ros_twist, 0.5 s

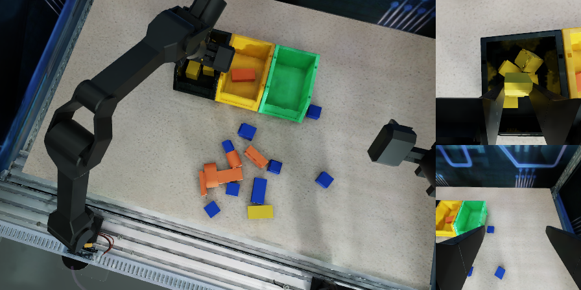R 352 -302 289, 75 3 -66, 2 -100 -2, 86. L 509 147 87, 42 4 -91, -7 -99 -8, 28. Camera 150 0 750, 19 5 -98, 26 -97 0

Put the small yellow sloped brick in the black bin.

right_twist: {linear: {x: 0.000, y: 0.000, z: 0.000}, angular: {x: 0.00, y: 0.00, z: 0.00}}
right_gripper: {position: 0.086}
left_twist: {linear: {x: 0.063, y: -0.002, z: -0.038}, angular: {x: -0.07, y: -0.12, z: 0.09}}
left_gripper: {position: 0.018}
